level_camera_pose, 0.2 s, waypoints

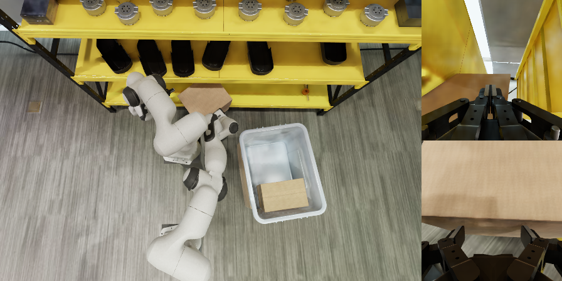R 19 1461 517, -35 80 48, 76 -5 65, 75. L -286 1455 725, 82 12 56, 8 -99 10, 1. Camera 1648, 0 97 23, 100 0 0
R505865379465580548576495565075 L428864431582512556508401510001

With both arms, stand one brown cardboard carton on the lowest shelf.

R505865379465580548576495564076 L421862422584511553508401508000
